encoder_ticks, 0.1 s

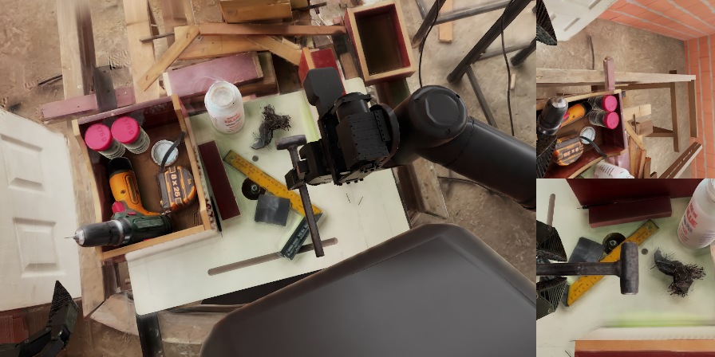R joints -11 -39 35 -120 -133 35 -88, 273 -92 150, 2 22 -98, -15 -96 -22, 20. L joints 56 7 50 -160 26 47 -33, 267 348 295, 79 -18 -58, -23 -97 -2, 95. Camera 155 23 923, 19 -7 -98, -36 -93 0
1924,1610,2447,680,540,2451,1047,20,2689,2124,2612,228,2347,2584,1674,95

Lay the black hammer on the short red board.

1843,1643,2537,715,547,2424,1066,0,2689,2124,2612,228,2347,2584,1674,95
